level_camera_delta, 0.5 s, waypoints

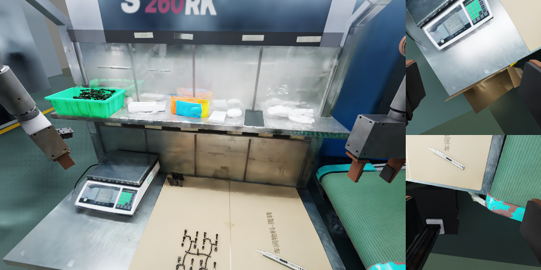R 402 297 359, -2 100 -2, 100 2 1, 72. L -384 305 439, 0 96 29, 76 19 -63, 67. Base. Camera 714, 0 47 88, 100 -1 0

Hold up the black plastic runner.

R500500500500501500500 L500500500500499499499 B522503505
